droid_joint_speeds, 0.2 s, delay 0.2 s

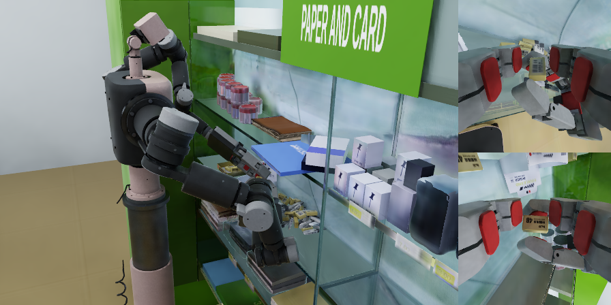R joints 155 -71 -71 50 -90 -88 -155, 432 -32 89, 43 89 13, -89 41 18, 40. L joints 155 -113 34 97 -34 -47 14, 448 -40 114, 62 -56 -55, -20 -79 58, 49. Camera -225 -1331 744, 35 87 -34, 93 -38 0

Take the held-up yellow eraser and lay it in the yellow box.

[0.00, -0.01, 0.01, 0.00, 0.00, 0.00, -0.02, 0.63, -0.01, 0.01, 0.00, -0.03, -0.03, 0.04, 0.01, 0.77]
